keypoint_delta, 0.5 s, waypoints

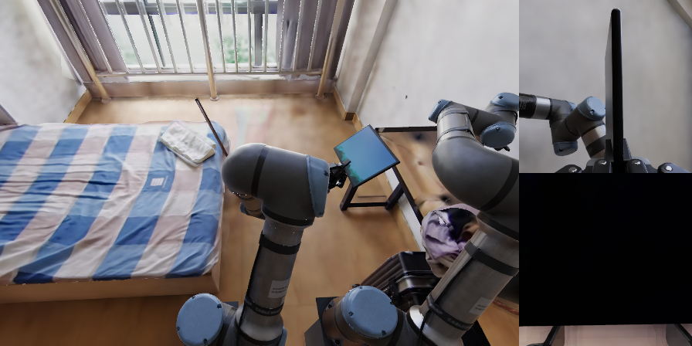R 781 762 664, 0 100 -1, 3 -1 -100, 87. L 327 678 604, 69 -63 35, -70 -71 9, 9. Camera 769, 1 77 63, 100 -1 0

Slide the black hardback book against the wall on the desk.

R498471502504501504504501495 L500500500507507499494494500
